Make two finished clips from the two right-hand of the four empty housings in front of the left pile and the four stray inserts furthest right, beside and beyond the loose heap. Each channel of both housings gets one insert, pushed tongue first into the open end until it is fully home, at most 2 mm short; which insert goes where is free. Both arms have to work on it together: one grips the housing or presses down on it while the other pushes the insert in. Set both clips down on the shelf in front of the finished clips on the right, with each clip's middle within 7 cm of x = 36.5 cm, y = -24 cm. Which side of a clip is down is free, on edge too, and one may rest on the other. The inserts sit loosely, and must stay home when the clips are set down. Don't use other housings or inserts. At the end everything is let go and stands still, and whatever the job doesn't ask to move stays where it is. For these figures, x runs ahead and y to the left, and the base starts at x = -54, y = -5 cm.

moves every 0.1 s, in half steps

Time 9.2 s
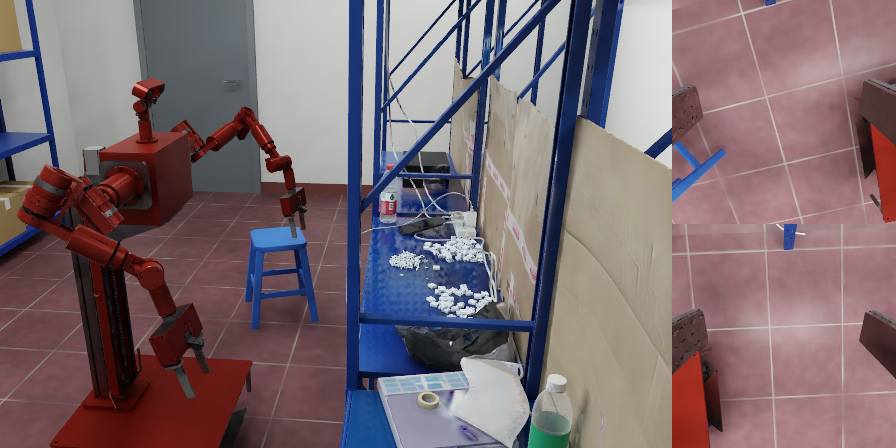C520 R416721562529595494485499401095e345604546 L461732846515599494468500405094e405613879 E500526

R488510545505496510500e545480510
R493506527503498506500e525488506
R497502508e510496503
R498500502
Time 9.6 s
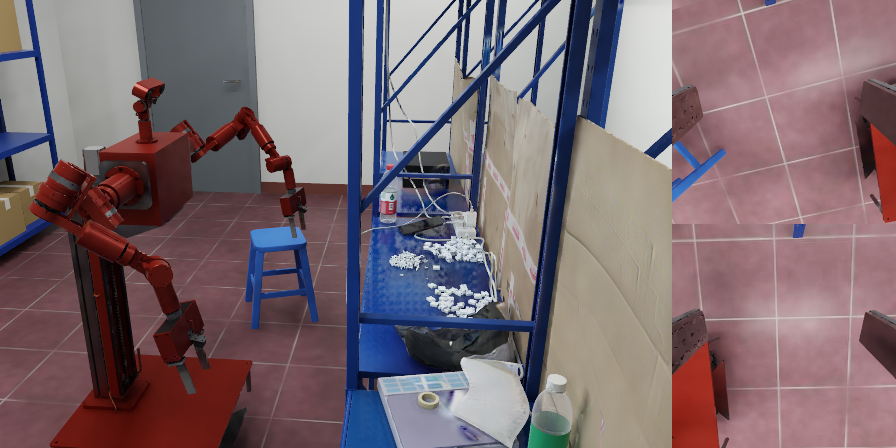C520 R415722567526596496486500401095e350602548 L461732846515599494468500405094e405613879 E500526

hold
hold
hold
R506492523500498502460 L502490480500518502460
R511484547500496504460 L502484460502534502460
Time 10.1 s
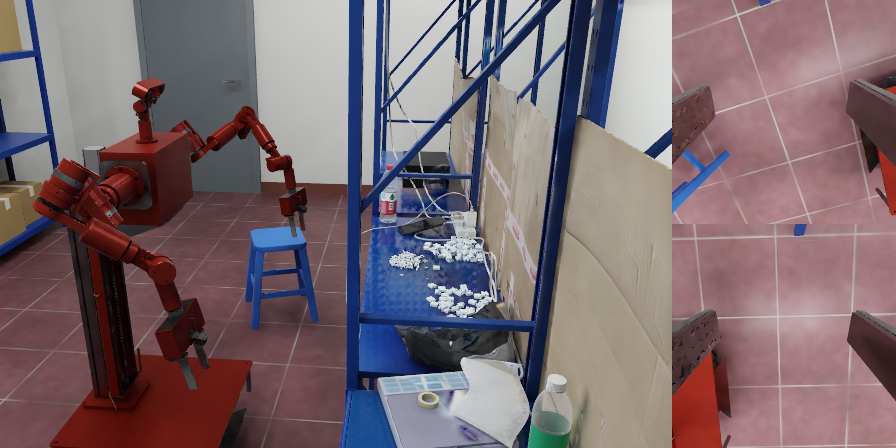C520 R415721569525597496486500401079e352601548 L460731845514599494462500407079e406612878 E500526

R518472587501492506460 L505470423502560504460
R522466618501488508460 L504460395502584504470
R525462632501486508469 L505456383502590504482
R525462632501488508487 L503456383504592504493
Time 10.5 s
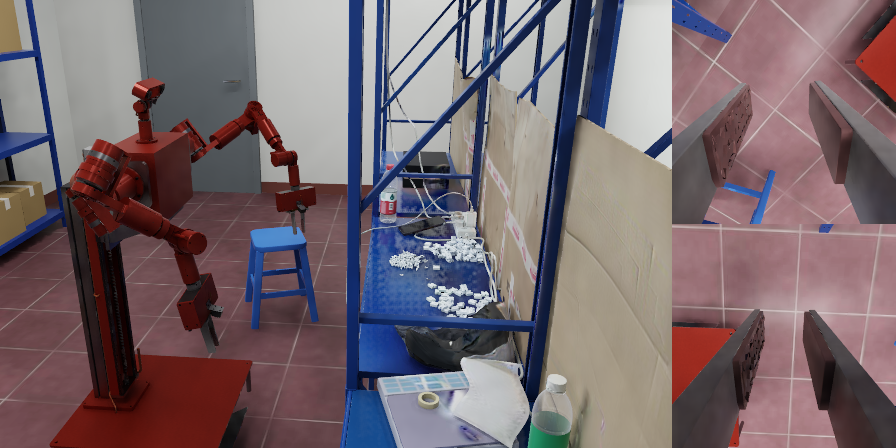C520 R420714595520598500493501400022e372593558 L462722822507599489414500449032e417605865 E500526

R525462632499488510495 L505456383504592502500
R523462634499488510500 L504456381504592502500
R523460634501488510500 L502456381506592501500
R525460632501488510500 L503458381506592499500
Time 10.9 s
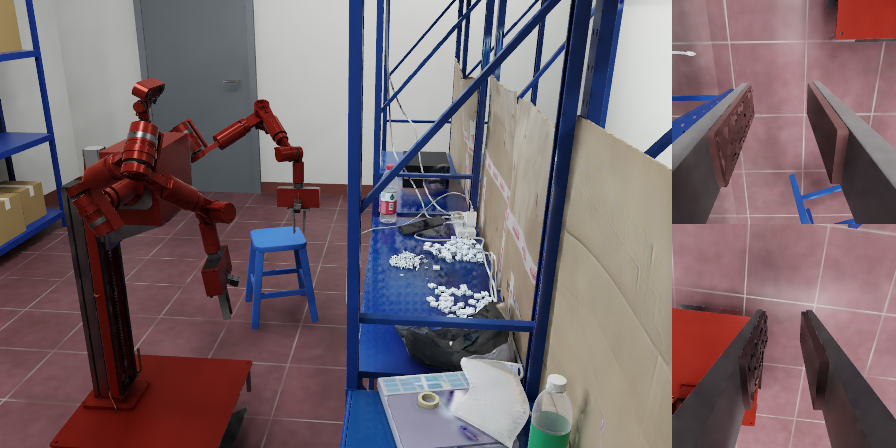C520 R424707620514599501501501400020e389587574 L463713800500600491400501509031e426601850 E500526

R523462632499488508500 L503458381506592499500
R523462634499488508500 L503456381506594499500
R523462634499488510500 L503456381504594498500
R521462635499488510500 L503458381504592498500
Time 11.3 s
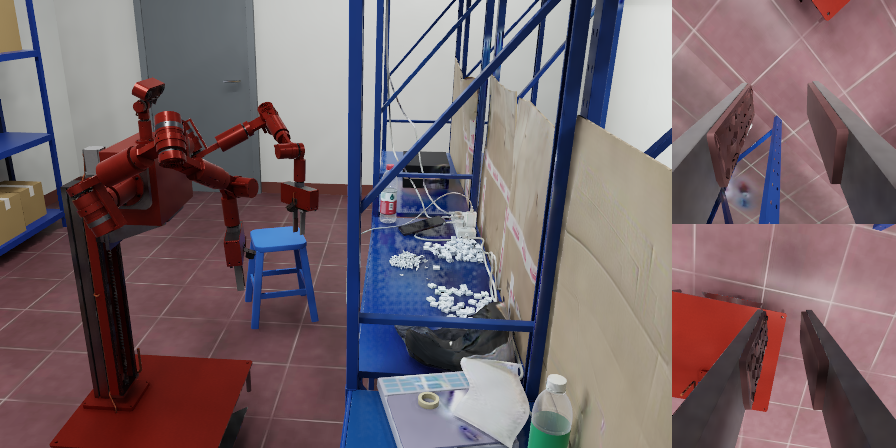C520 R430697652506600501510501400020e404586598 L465703772497600497437500578031e434601826 E500526

R521462635499488508500 L505458381504592496500
R521462631499488508500 L503456381502594496500
R516472599499492508500 L503458383502592496500
R509482569499494506500 L503460385502588496500
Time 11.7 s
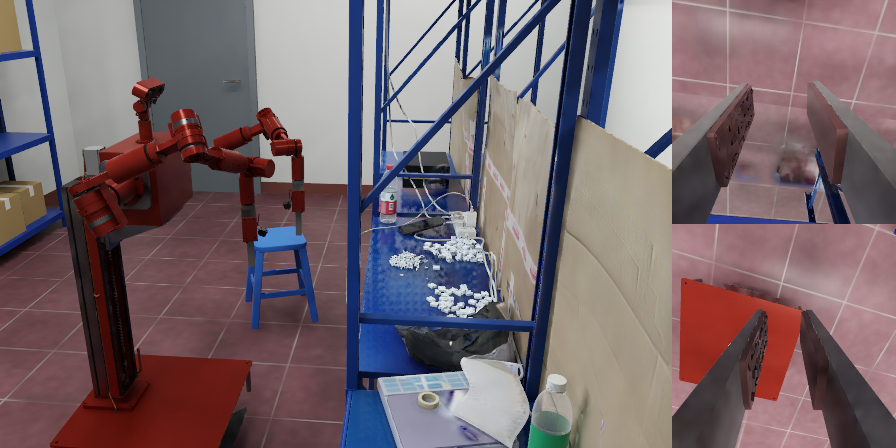C520 R435691675501600501516500401020e411588617 L467693747499600500502500600031e435603805 E500526

R501492532 L500470414500566498500
R499498510 L498480442500544498500
L502490474500520498500
L499496492
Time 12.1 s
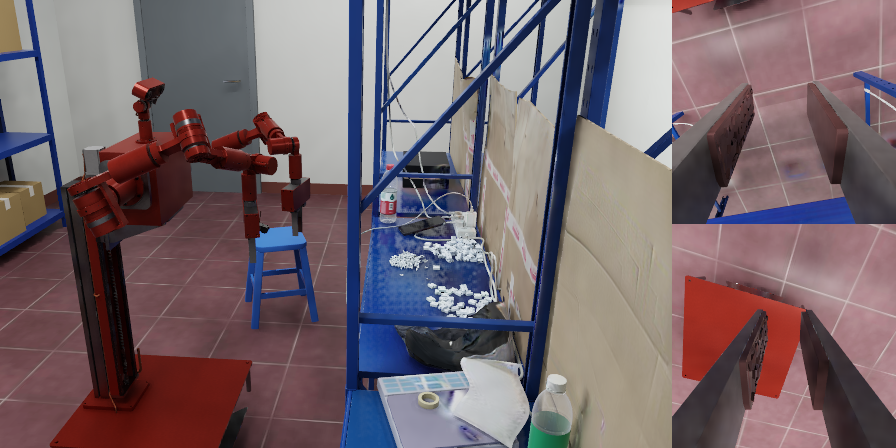C520 R435690678500600501517501402020e411588620 L466690736501600500530500595031e434604794 E500526

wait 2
B505499501
B510498502
B515497503
B518496503
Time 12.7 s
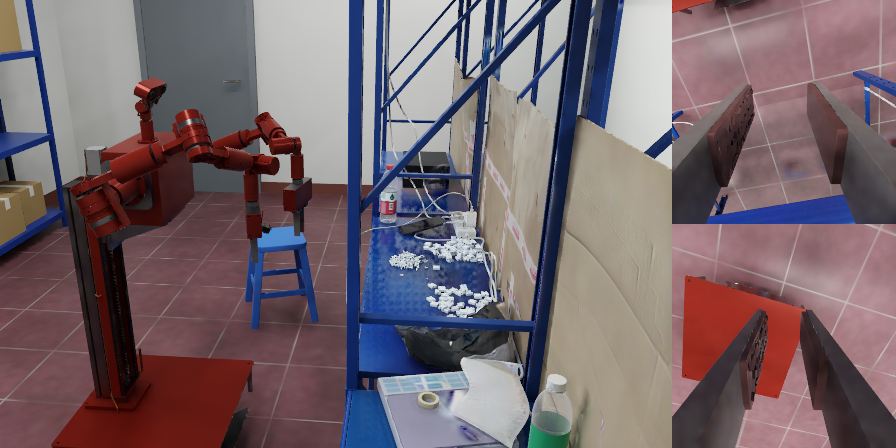C520 R437690678500600501518501402020e414588620 L468690736501600499529500596031e436604794 E500526

B518496503
B518496504
B518496504
B518495504
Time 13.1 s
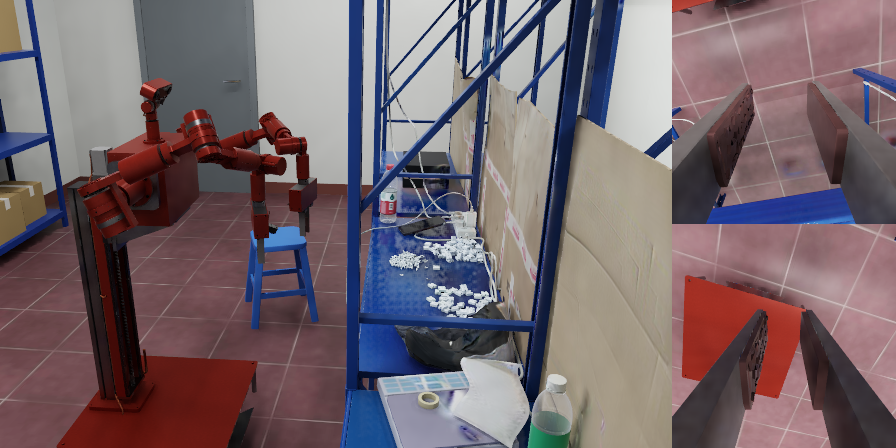C520 R442690677500600501518501402020e419588619 L473690736501600499529500596031e440604794 E500526

B518495504
B518495504
B518496504
B518496504
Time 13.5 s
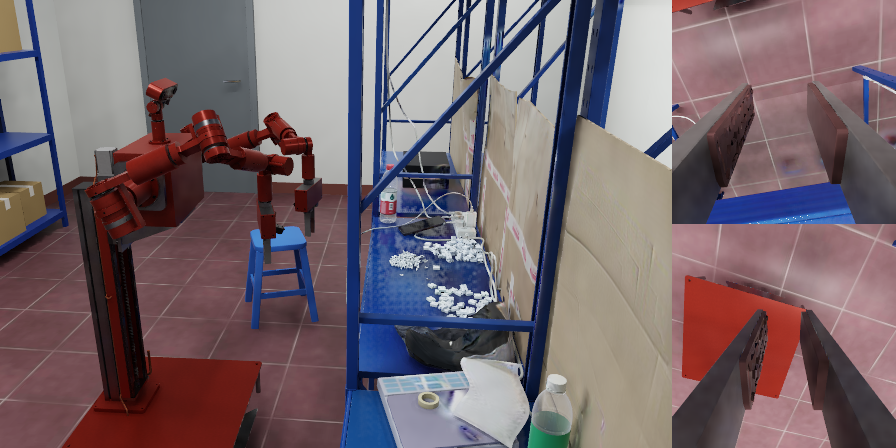C520 R446690677500600501519501402020e424588619 L477690735501600499528500596031e444604793 E500526

B518496503
B518495503
B518495504
B518495504
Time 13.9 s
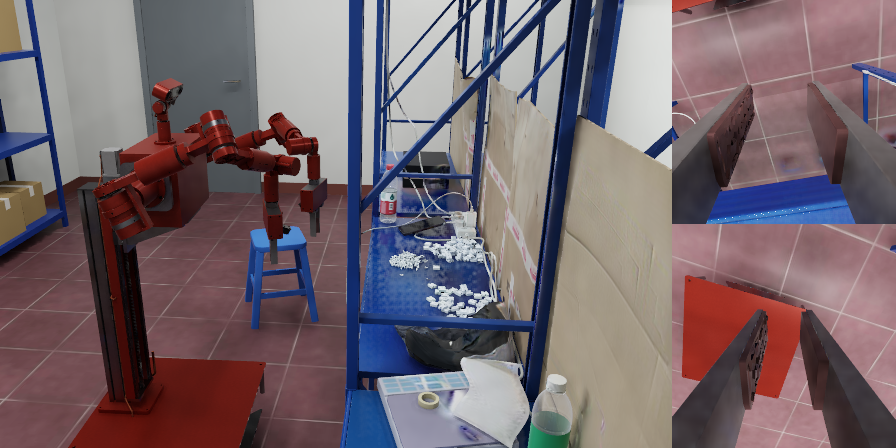C520 R452690676500600501520501402020e430588618 L482690735501600499527500596031e448604792 E500526

B518495504
B518496504
B518496504
B518496504
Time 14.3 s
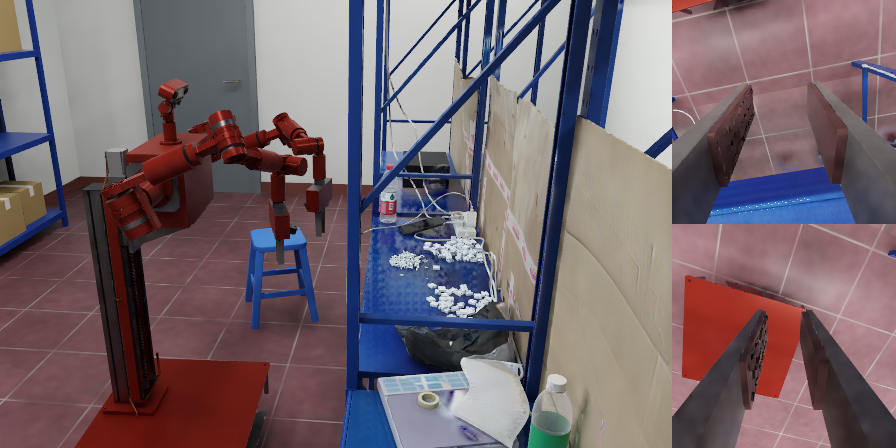C520 R457690676500600501521501402020e435588617 L487690734501600500527500596031e452604792 E500526

B518495504
B518495504
B518495504
B519496504
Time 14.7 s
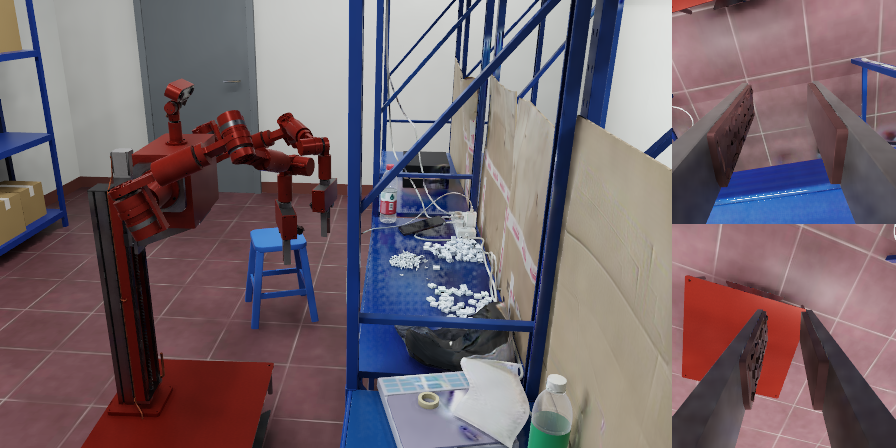C520 R462690675500600501521501402020e441588616 L491690734501600500526500597031e456604791 E500526

B518496504
B519496504
B518495504
B518495504
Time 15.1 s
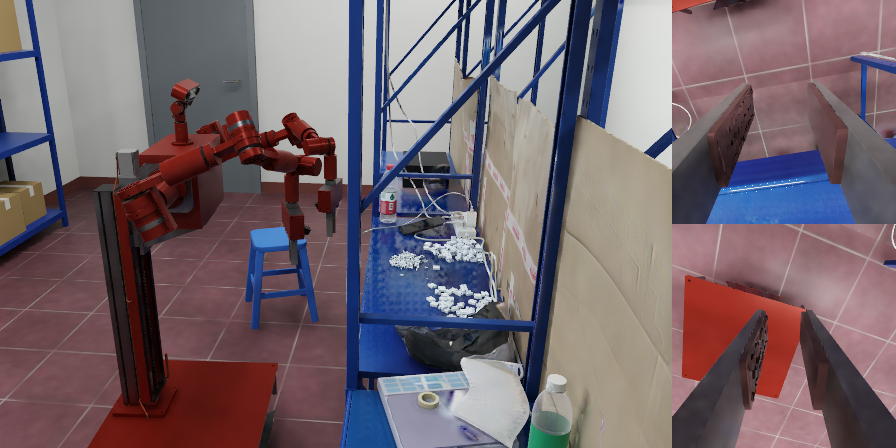C520 R467690675500600501522501402020e446588616 L496690734501600500525500597031e461604791 E500526

B518495504
B518495503
B518496503
B518496504
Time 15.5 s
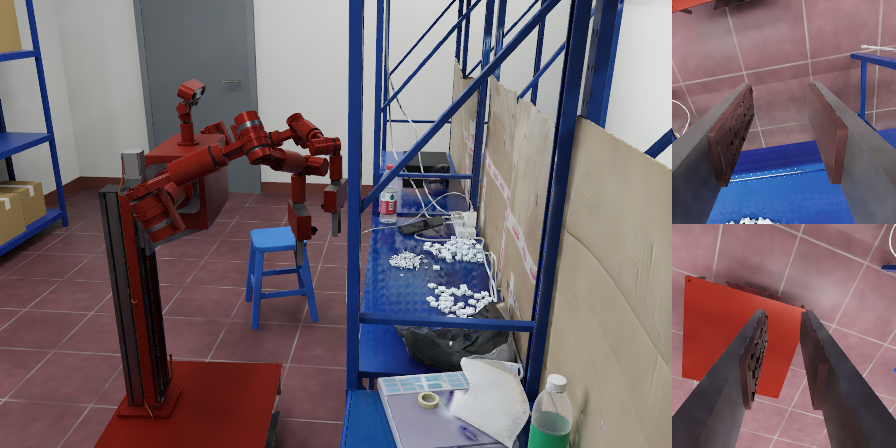C520 R472690674500600501523501403020e452588615 L500690734501600500524500597031e465604790 E500526

B518496504
B518495504
B518495504
B518495504
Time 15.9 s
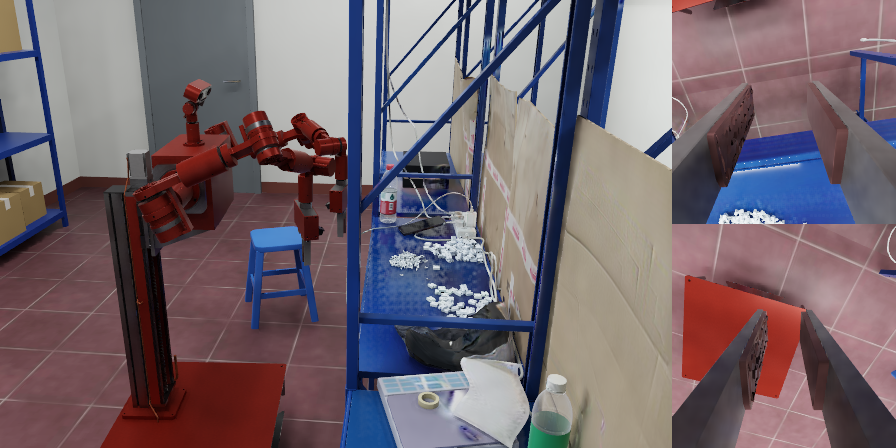C520 R477690674500600501524501403020e457588615 L505690734501600500524500597031e469604790 E500526

B518495504
B518496504
B518496504
B518496504
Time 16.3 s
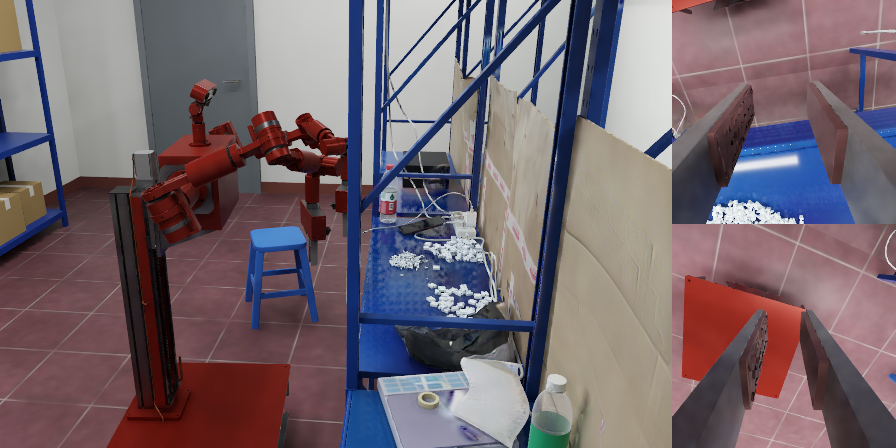C520 R482690674500600501524501403020e463588614 L510690733501600500523500597031e473604789 E500526

B518495504
B518495503
B519495503
B519495504
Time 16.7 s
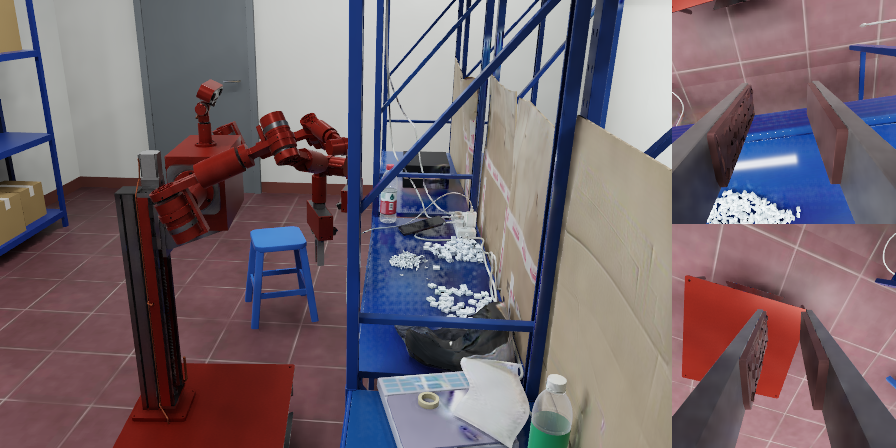C520 R487690673500600501525501403020e468588614 L514690733501600500522500598031e477604789 E500526

B518496504
B518496504
B518496504
B518495504
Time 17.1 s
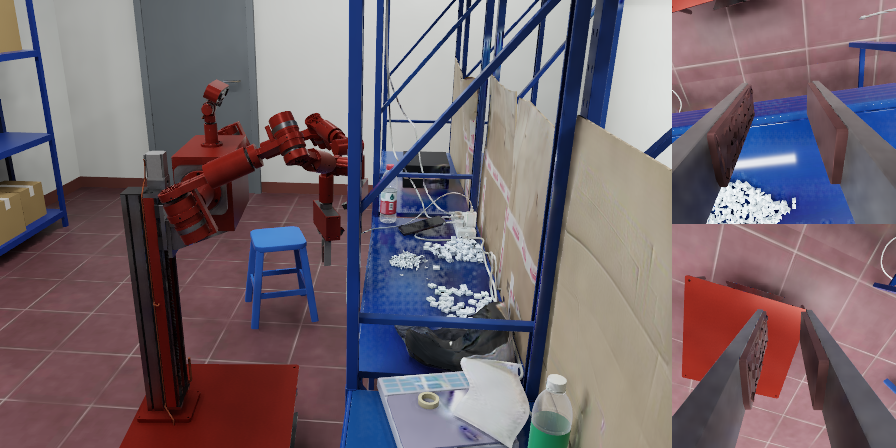C520 R492690673500600501526501403020e474588613 L519690733501600500521500598031e481604789 E500526

B518495504
B518495504
B518495504
B518495504
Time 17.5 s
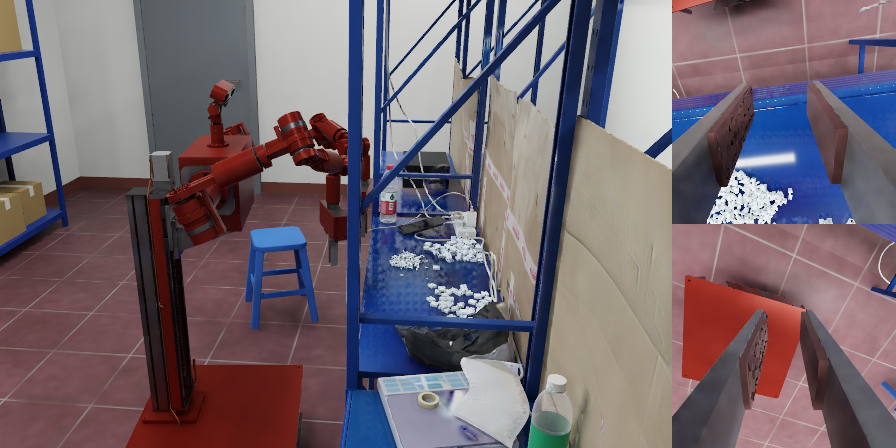C520 R497690673500600501527501404020e479588613 L523690733501600500521500598031e486604788 E500526

B518496504
B518496503
B518496503
B518495504
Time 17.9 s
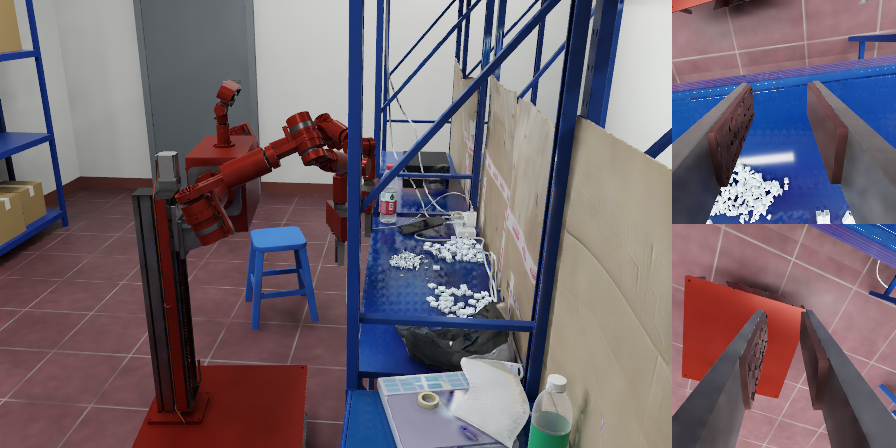C520 R502690672500600501527501404020e485588612 L528690733501600500520500598031e490604788 E500526

B518495504
B518495504
B518495504
B518496504
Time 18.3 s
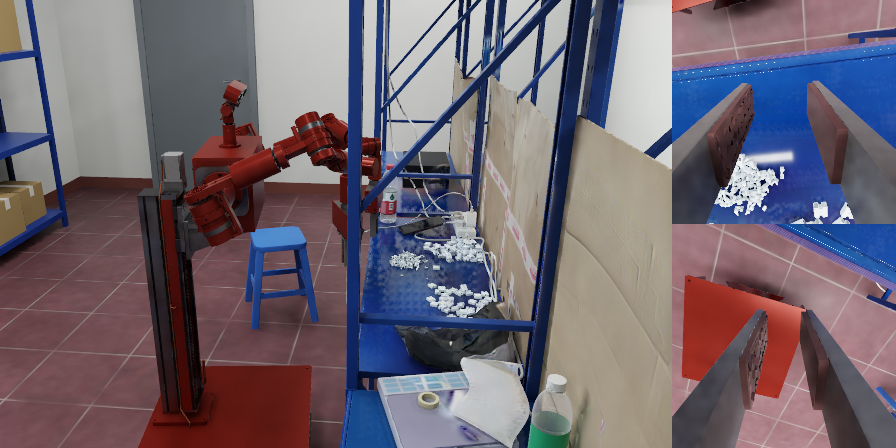C520 R507690672500600501528501404020e490588612 L533690733501600500519500598031e494604788 E500526

B518496504
B518496504
B518495504
B518495504
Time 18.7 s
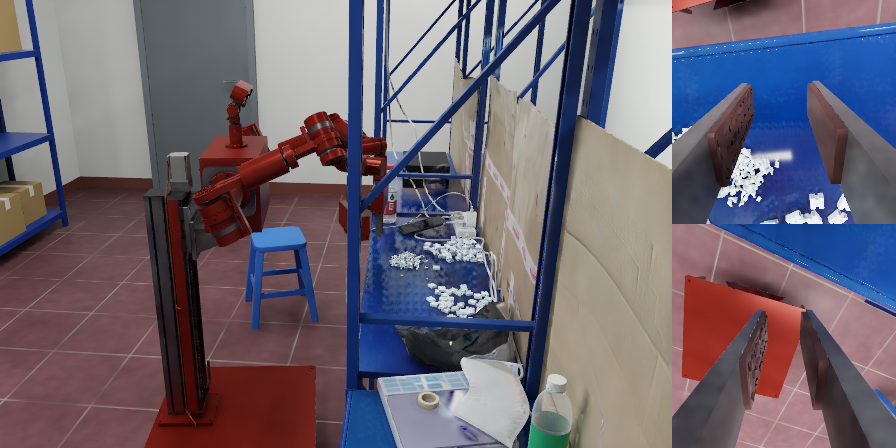C520 R512690672500600501529501404020e496588612 L537690733501600500518500598031e498604788 E500526

B518495504
B518495503
B518495503
B518496504
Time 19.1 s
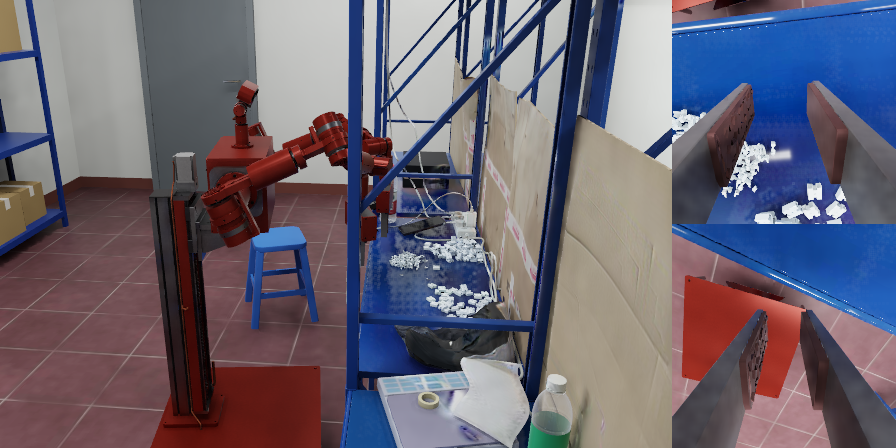C520 R518690672500600501530501404020e501588612 L542690733501600500518500598031e502604787 E500526

B518496504
B518496504
B518495504
B518495504
